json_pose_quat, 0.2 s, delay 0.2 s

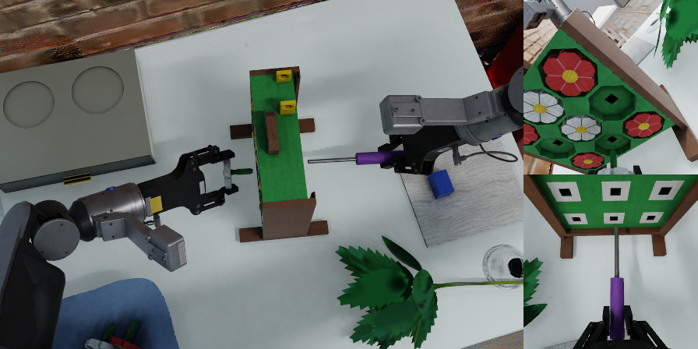R 398 -250 74, 13 54 -83, 98 -22 1, 17. L 444 -14 61, 16 -92 -35, -69 15 -71, 48. Camera 157 14 980, 28 -8 -96, -28 -96 0
{"right": {"position": [0.398, -0.250, 0.074], "rotation": [0.180, -0.745, -0.599, -0.230], "gripper": 0.017}, "left": {"position": [0.444, -0.014, 0.061], "rotation": [0.155, 0.352, -0.743, 0.548], "gripper": 0.048}}

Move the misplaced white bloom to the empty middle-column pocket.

{"right": {"position": [0.398, -0.246, 0.076], "rotation": [0.181, -0.745, -0.599, -0.232], "gripper": 0.000}, "left": {"position": [0.443, -0.019, 0.061], "gripper": 0.034}}
